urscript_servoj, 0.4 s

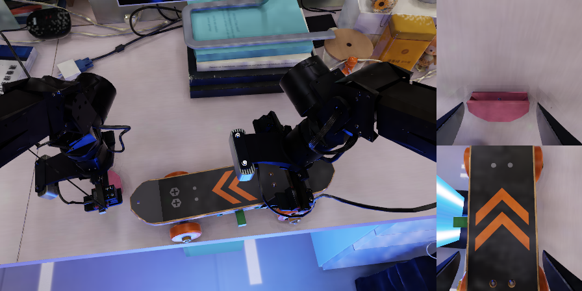R joints 24 102 74 -50 -29 -67, 298 -77 82, -4 50 -87, 100 9 0, 87. L joints -17 113 81 -57 -1 -116, 348 189 23, -1 -1 -100, 99 15 -2, 77. Camera 77 17 605, 49 -5 -87, -11 -99 0
servoj([0.4165, 1.7725, 1.2898, -0.8672, -0.4985, -1.1713]) # right
rq_move(2) # right
servoj([-0.3006, 1.9640, 1.4179, -0.9883, -0.0096, -2.0305]) # left
rq_move(32) # left

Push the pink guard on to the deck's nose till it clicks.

servoj([0.4325, 1.7872, 1.2711, -0.8214, -0.4821, -1.1528]) # right
rq_move(0) # right
servoj([-0.3015, 1.9750, 1.4023, -0.9641, 0.0007, -2.0292]) # left
rq_move(36) # left
